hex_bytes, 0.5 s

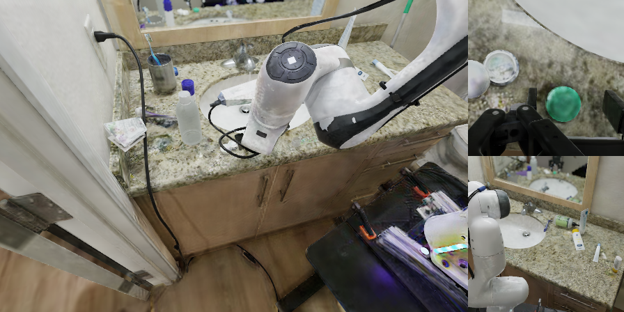R 81 491 426, -3 94 35, 93 -10 35, 64. Camera 509, 2 79 61, 100 -3 0

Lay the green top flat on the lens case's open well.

7F980080A8C94EF6CB463
